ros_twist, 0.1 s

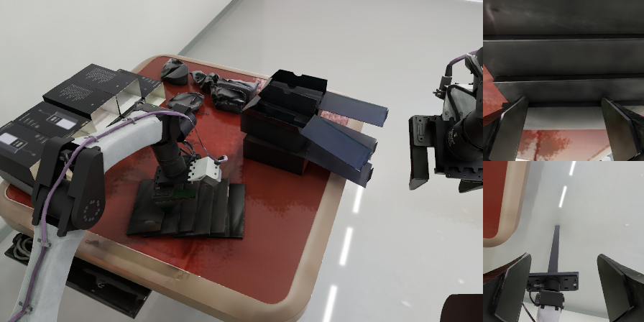R 273 -357 313, 47 -3 -88, -3 -100 1, 75. L 438 158 38, 0 -16 -99, -100 -4 0, 83. Camera -153 -63 772, 70 5 -71, 7 -100 0

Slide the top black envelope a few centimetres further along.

right_twist: {linear: {x: 0.000, y: 0.000, z: 0.000}, angular: {x: 0.00, y: 0.00, z: 0.00}}
right_gripper: {position: 0.075}
left_twist: {linear: {x: 0.008, y: -0.006, z: 0.028}, angular: {x: -0.01, y: -0.07, z: 0.00}}
left_gripper: {position: 0.082}
